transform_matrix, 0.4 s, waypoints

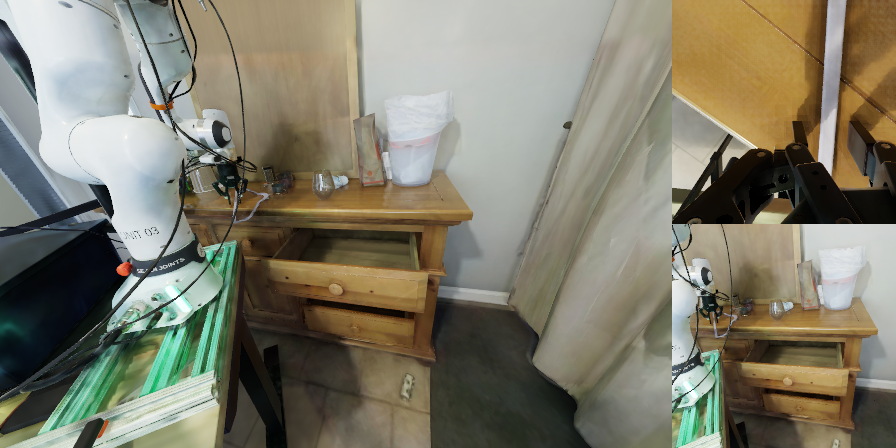R 77 470 14, -9 -1 -100, 99 7 -9, 35. Camera 247 -493 299, 24 86 -46, 94 -32 -10
matrix: -0.074 0.993 -0.089 0.077 0.997 0.074 -0.010 0.470 -0.003 -0.089 -0.996 0.014; gripper: 0.035

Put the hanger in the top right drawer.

matrix: -0.056 0.995 -0.088 0.077 0.998 0.056 -0.007 0.469 -0.002 -0.088 -0.996 0.013; gripper: 0.000
